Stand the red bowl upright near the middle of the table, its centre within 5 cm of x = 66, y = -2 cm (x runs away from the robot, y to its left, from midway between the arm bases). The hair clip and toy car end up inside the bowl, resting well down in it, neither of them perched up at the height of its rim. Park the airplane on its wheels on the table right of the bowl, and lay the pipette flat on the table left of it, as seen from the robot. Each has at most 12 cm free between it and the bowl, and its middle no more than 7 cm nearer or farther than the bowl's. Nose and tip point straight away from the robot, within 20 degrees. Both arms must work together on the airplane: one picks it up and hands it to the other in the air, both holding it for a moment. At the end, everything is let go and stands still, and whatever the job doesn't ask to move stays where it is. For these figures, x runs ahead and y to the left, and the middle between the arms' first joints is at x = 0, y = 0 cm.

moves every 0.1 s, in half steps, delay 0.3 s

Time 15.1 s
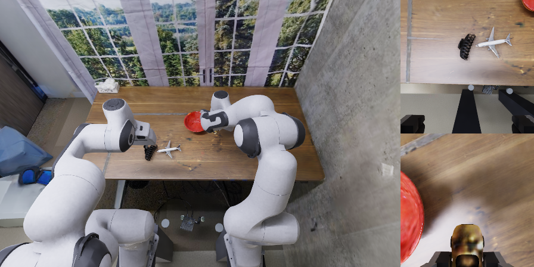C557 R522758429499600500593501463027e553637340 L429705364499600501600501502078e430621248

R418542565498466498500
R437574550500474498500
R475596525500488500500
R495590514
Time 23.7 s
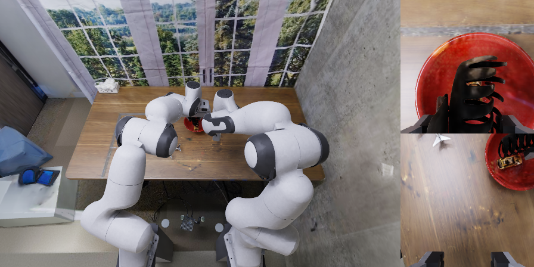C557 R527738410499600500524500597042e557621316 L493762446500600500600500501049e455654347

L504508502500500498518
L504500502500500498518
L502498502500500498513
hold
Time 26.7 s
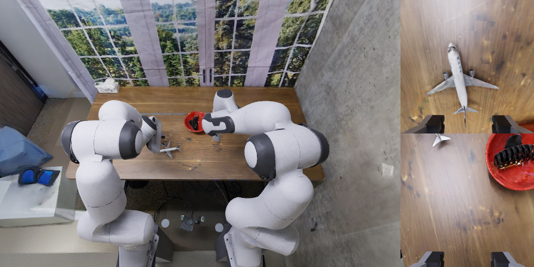C557 R527738410499600500524500597042e557621316 L448760404550586504491501600044e432628327

hold
hold
hold
hold
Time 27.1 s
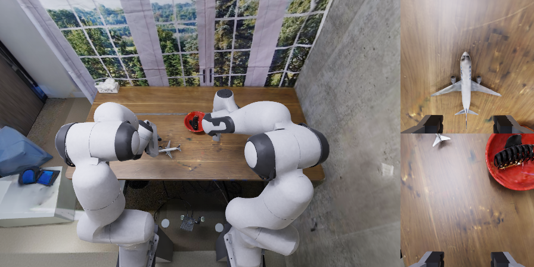C557 R527738410499600500524500597042e557621316 L445760401552585510482500598045e430626325

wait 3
L500532498
L500564496
L500592498
L502590506
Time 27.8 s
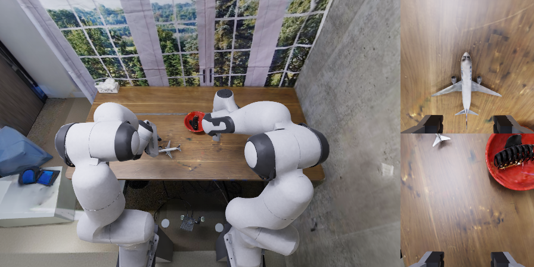C557 R527738410499600500524500597042e557621316 L445760401552585510482500598045e430627326

L500560508
L500540504
L500514504502498500495
L502506502500498500495
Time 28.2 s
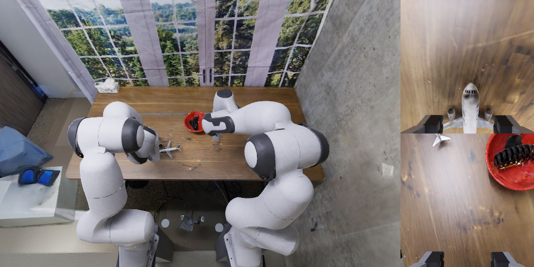C557 R527738410499600500524500597042e557621316 L445777400552585509482501598045e430635336

L502502502500500500491
L502502502500500498491
L500502502500500498495
L500502502500500500491
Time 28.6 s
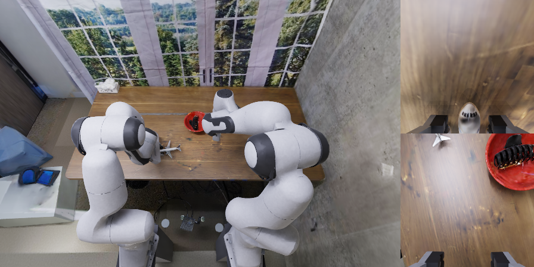C557 R527738410499600500524500597042e557621316 L445780400552585510481500598036e430638339

L500502502500500500491
L502502502500500500491
L500502500500500500493
L500502500500500500495
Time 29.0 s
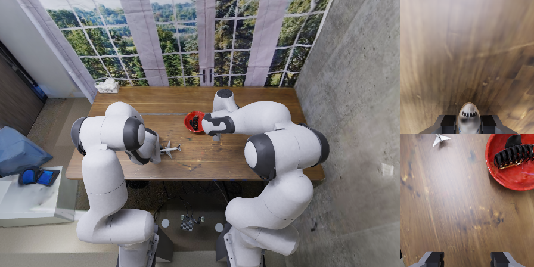C557 R527738410499600500524500597042e557621316 L445780400552585509481500598018e430638339

L500502500500500500495
L500476500500500500506
L500450502
L502436500
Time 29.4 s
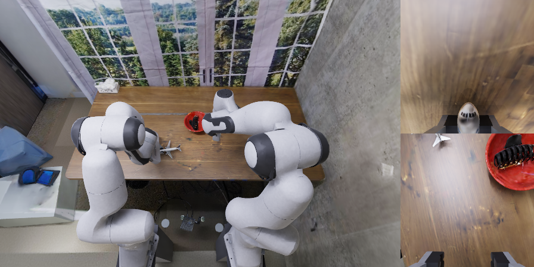C557 R527738410499600500524500597042e557621316 L445780400552585509481500598015e430637338

L502444498
L500478496
L500494500
hold
